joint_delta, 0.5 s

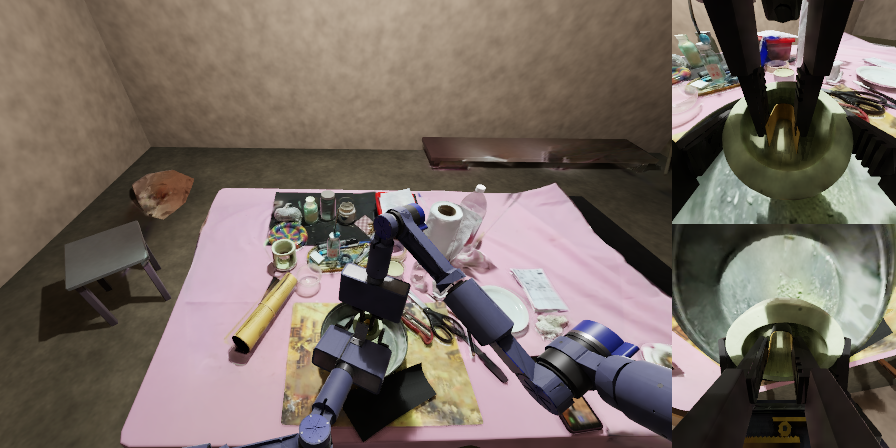R joints -35 95 56 -65 29 110 62, 503 -80 110, -16 7 -98, -43 -90 1, 17. L joints 50 96 -6 -75 39 55 -82, 496 -80 102, 84 -39 -37, -42 -91 0, 71. Base. Camera 130 -1 766, 75 -1 -66, 0 -100 0

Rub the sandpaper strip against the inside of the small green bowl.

R507501503516499498495495 L495503501499498498502459 B500500500
